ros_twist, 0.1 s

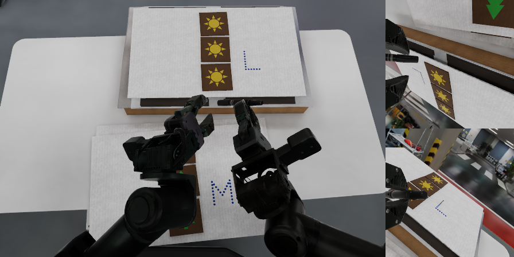R 487 -146 197, 91 2 -41, -31 -62 -72, 15. L 486 -56 181, 70 -40 -59, 71 35 61, 36. Camera 168 -16 867, 36 0 -93, 1 -100 1

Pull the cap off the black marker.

right_twist: {linear: {x: 0.019, y: 0.016, z: 0.016}, angular: {x: -0.15, y: -0.01, z: 0.06}}
right_gripper: {position: 0.000}
left_twist: {linear: {x: 0.004, y: -0.027, z: 0.016}, angular: {x: 0.00, y: 0.00, z: 0.00}}
left_gripper: {position: 0.038}
